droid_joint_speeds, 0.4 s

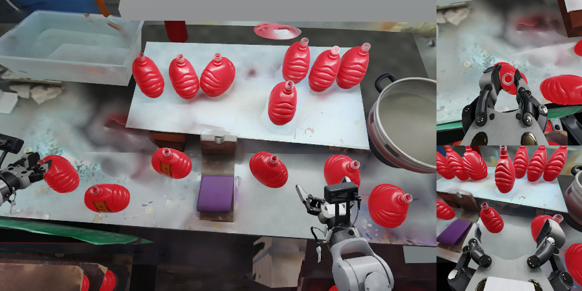R joints -101 -77 91 -122 -76 -3 25, 459 -233 204, 95 16 -25, 16 -99 -1, 121. L joints 62 -33 -76 -58 35 -34 -30, 525 562 152, 72 -17 -67, -23 -97 0, 24. Camera 245 39 923, 40 0 -92, 1 -100 0

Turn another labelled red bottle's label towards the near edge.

[0.00, 0.00, 0.00, 0.00, 0.00, 0.00, 0.00, 0.00, 0.04, 0.10, -0.07, -0.15, -0.14, 0.05, -0.15, 1.00]
